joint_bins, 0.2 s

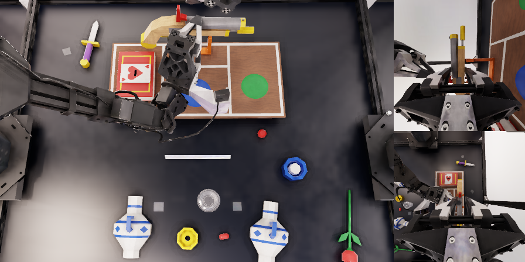R joints -36 15 -9 23 56 -44, 256 11 229, 0 58 -81, 100 1 0, 23. L joints 7 32 21 111 73 -55, 244 0 138, 94 -35 -3, -2 2 -100, 39. Camera -131 -2 693, 27 1 -96, 0 -100 -1

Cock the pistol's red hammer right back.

128 128 128 128 128 128 93 128 129 127 129 130 128 108
